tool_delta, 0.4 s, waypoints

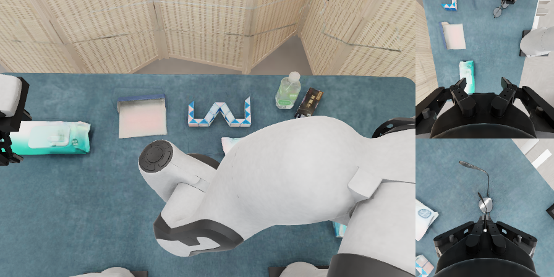R -44 842 152, 16 98 -10, -67 3 -74, 2. L -388 580 246, 0 100 1, 3 1 -100, 85. Camera 903, 0 92 39, 100 0 0

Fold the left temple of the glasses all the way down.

R496508520496499500499 L500500500
